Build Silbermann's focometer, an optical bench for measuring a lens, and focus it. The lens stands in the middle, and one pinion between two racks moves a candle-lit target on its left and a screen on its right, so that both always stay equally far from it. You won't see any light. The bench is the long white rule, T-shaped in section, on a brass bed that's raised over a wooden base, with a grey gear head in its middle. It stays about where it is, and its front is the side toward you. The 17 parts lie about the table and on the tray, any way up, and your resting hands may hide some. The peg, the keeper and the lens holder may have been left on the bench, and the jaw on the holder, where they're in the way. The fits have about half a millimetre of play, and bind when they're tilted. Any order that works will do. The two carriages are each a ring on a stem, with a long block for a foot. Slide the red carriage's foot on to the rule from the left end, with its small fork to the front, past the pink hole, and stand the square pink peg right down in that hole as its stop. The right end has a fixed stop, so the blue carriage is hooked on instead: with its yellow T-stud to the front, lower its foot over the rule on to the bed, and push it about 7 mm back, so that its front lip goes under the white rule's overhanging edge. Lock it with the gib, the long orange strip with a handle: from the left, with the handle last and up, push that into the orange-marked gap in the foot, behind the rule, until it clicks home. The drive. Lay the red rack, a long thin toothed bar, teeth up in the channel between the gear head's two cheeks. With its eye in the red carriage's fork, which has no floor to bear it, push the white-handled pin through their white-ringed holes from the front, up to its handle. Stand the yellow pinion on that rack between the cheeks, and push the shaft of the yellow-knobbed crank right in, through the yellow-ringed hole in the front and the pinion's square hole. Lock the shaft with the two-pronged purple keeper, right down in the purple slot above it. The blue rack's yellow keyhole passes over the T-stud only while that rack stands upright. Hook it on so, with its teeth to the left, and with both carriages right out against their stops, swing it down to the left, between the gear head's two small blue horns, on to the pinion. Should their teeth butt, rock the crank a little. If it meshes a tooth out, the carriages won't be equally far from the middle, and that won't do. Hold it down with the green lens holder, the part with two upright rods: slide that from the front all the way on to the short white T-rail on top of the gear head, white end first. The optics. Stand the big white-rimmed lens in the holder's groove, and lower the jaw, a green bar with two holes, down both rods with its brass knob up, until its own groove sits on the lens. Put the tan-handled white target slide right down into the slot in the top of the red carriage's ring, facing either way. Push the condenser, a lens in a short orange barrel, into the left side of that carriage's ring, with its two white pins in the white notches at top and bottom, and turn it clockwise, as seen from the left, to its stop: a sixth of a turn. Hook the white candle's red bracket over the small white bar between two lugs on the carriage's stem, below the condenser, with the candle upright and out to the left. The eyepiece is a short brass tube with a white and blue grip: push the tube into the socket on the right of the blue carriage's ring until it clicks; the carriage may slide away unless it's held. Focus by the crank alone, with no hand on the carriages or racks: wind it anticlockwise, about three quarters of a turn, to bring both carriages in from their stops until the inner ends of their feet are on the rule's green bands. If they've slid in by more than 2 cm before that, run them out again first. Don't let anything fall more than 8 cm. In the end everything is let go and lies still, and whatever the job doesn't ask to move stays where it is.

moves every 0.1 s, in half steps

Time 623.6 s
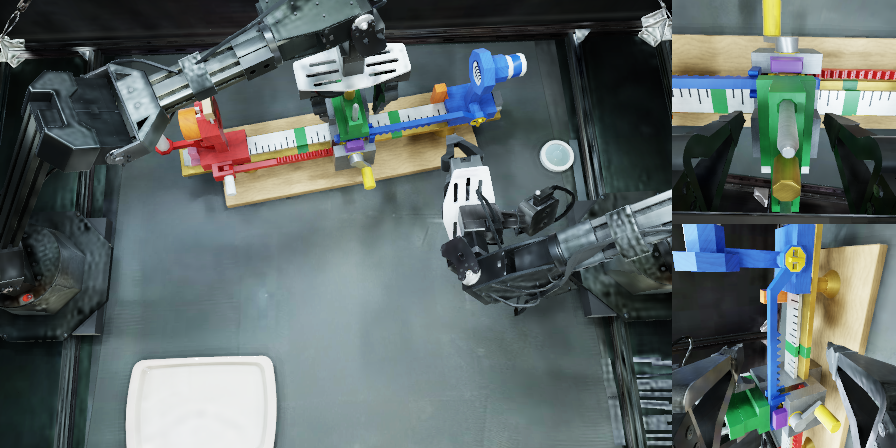C575 R539685330501547588511588453064 L502684344500600496402499480064

R562534543480540507500 L502472494502502496500
R562534541482540509500 L503442486504504494500
R543522526488526505500 L503446486504504494500
R545522524488526505500 L505434482506500492495
R551526525486532507500 L509428476508496492495
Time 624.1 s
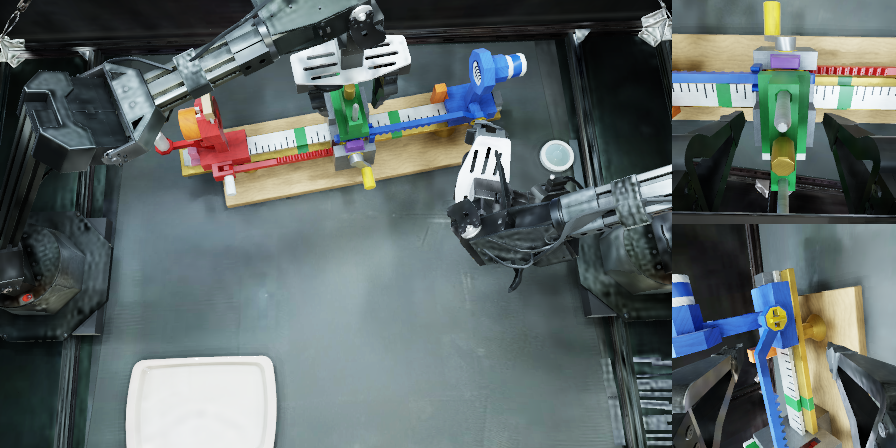C575 R550690337518558580493582443064 L502679344501600498402501480062

R561530527483540511500 L512418459513490489483
R563528525483542511500 L513416443517486487485
R557528517483538511500 L513418433521482483476
R553526513485536511500 L512426427523480481483
R540520508490528507500 L511444442519486485491
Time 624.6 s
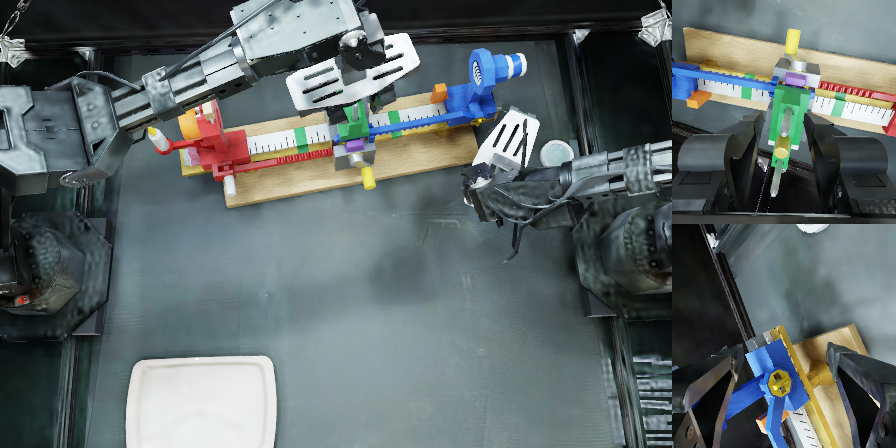C575 R561695342533569565469573439064 L505664333510599511407513467030

R540520506490530507500 L513448443517486481492
R546522504490534509500 L515450443517482477493
R538518504492526508500 L510458456513486481500
R538518502492526508500 L527480447513490479500
R540522500490532509500 L543500446513488475500
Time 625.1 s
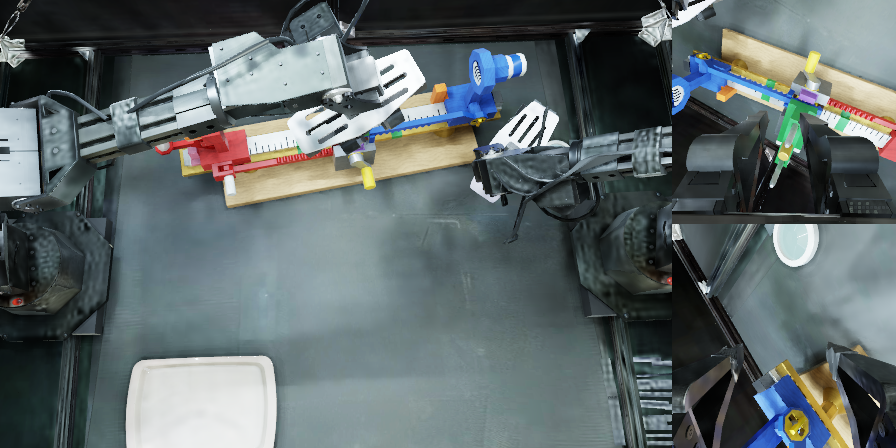C575 R569699342540575552451566443064 L509657324522595523415530457024

R534518502492526508500 L534502456509492480500
R530514500494524508500 L536516456507498484500
R526514495494522508500 L540532462505498486500
R530516496494526508500 L548546462507496484500
R526514497494522506500 L538544464505498490500
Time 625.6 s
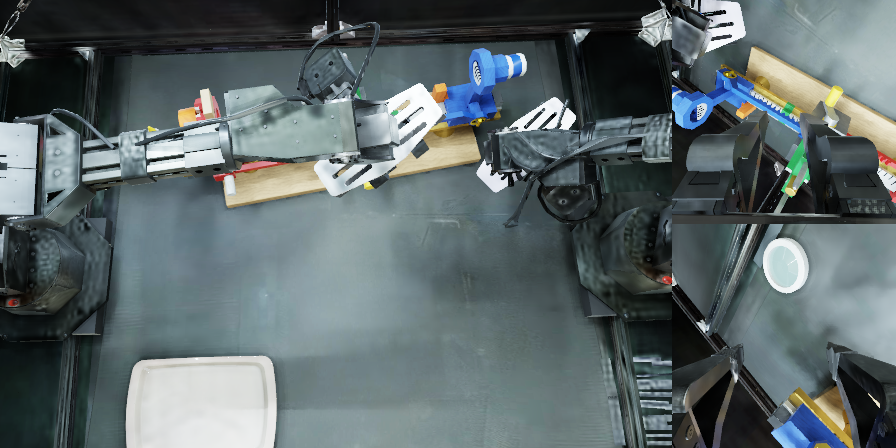C575 R575701342543580541437559450064 L519662317534590529423544453024

R524514497494522506500 L540548454503500488500
R524514495494524506500 L545546448503500484500
R526514495494526508500 L551550439503502480500
R522512495496520506500 L539540448503504486500
R522514493496524508500 L535538444501504486500
